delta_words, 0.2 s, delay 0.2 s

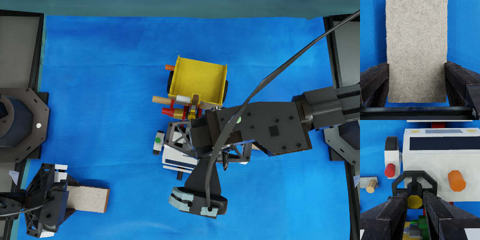R 54 517 63, 0 100 1, -98 0 21, 15. L -250 638 -48, 48 88 -4, -10 1 -100, 48. Camera 657, 1 97 23, 100 -1 0

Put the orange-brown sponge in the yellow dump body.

R tipaway 0 close 15 L right 1 up 1 near 2 close 42
